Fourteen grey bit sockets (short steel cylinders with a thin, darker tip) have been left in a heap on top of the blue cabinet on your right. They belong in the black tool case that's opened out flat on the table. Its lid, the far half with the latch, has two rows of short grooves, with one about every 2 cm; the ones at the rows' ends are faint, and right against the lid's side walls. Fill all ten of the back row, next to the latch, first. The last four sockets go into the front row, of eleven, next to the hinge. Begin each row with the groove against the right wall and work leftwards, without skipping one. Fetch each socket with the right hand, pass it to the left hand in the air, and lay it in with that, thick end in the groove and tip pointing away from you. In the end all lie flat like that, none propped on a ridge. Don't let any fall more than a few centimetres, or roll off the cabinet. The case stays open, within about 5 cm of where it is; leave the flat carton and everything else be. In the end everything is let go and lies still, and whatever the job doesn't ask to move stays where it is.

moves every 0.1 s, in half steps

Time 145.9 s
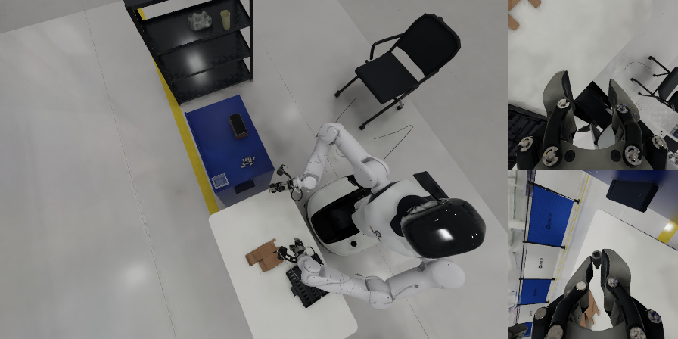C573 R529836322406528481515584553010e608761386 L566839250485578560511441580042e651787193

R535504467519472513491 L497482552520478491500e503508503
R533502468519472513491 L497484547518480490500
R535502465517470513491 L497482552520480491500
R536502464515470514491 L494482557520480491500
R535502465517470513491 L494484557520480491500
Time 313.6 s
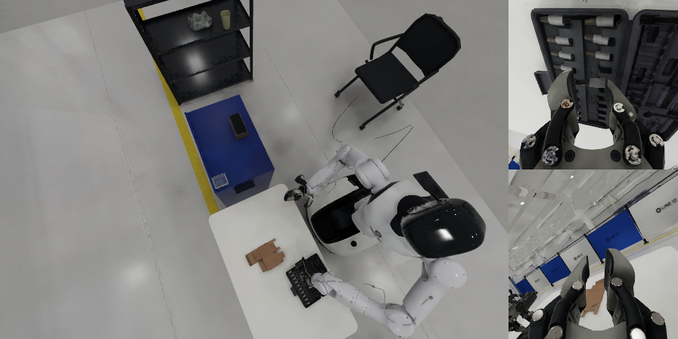C573 R552830308422454458438552559019e647806372 L584868195477597497584521551032e665776168

hold
hold
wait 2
L501516497
L501532496500496500490
L503534497
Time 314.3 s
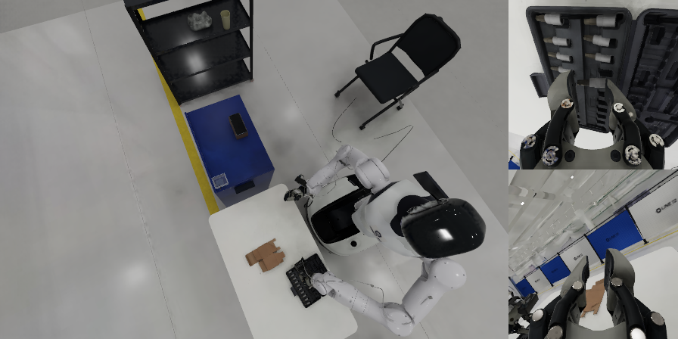C573 R552830308422454458438552558019e647806372 L584872194477597497583521552032e665777169

L502526499
L500516500
L501514502
L501508502
L500504500
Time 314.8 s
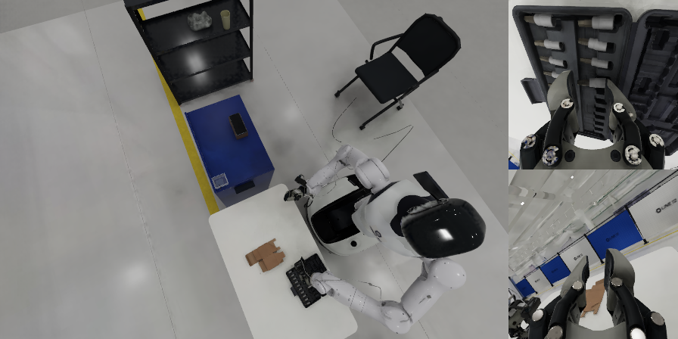C573 R552830307422454458438552558019e647806372 L584875194478597497583521552032e665779170

L500500500498500501514
L500500500498500501505
hold
hold
hold
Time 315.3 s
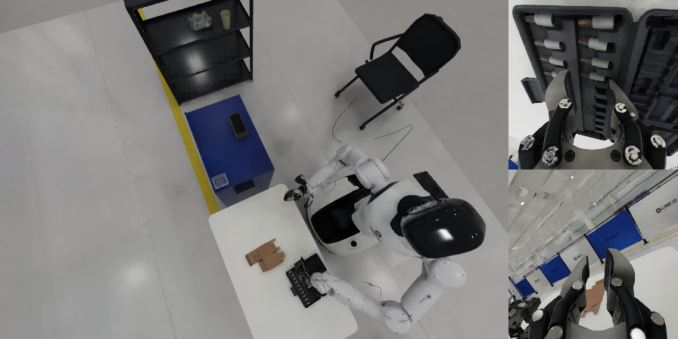C573 R552830307422454458438552558019e647806372 L584875194477597496583521552037e665778170

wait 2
L500488500
L500476500
L497442499
L497414499
L494392500
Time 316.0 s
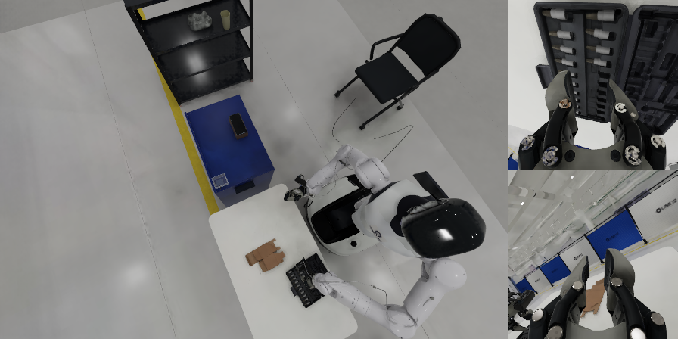C573 R552830307422454458438552558019e647806372 L585863194478598496583521552037e666774167

L494386500
L494428500e512484485
L494472500e507504496
L503502501
hold
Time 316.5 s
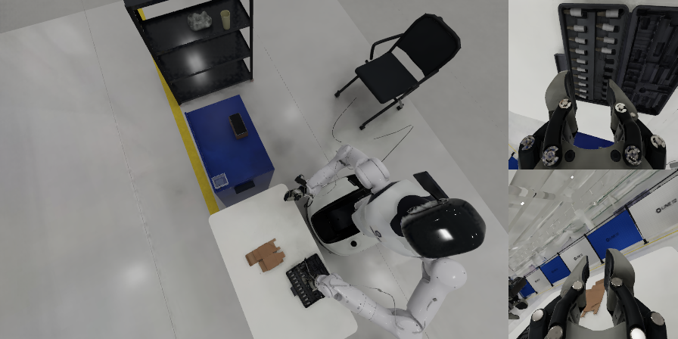C573 R552830307422454458438552558019e647806372 L584852195477597496583522552037e668770164

hold
hold
hold
hold
hold
